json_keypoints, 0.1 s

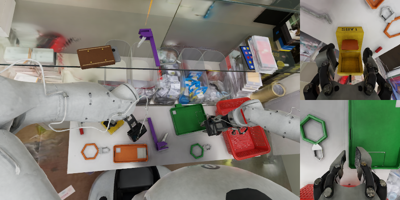R 299 -274 33, -7 49 -87, 99 16 1, 22. L 330 162 95, 0 0 -100, -65 76 0, 62. Camera 139 197 855, 34 -23 -91, -7 -97 22
{"right": {"points": [307.4, -333.2, 137.0, 278.0, -277.5, 32.8, 319.1, -270.7, 33.1]}, "left": {"points": [329.9, 161.0, 214.6, 303.4, 192.8, 94.7, 356.2, 130.3, 94.4]}}

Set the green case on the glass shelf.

{"right": {"points": [306.4, -334.0, 129.4, 276.8, -278.4, 25.3, 317.0, -271.7, 25.4]}, "left": {"points": [328.5, 160.4, 207.7, 301.4, 192.1, 87.9, 354.7, 129.2, 87.6]}}
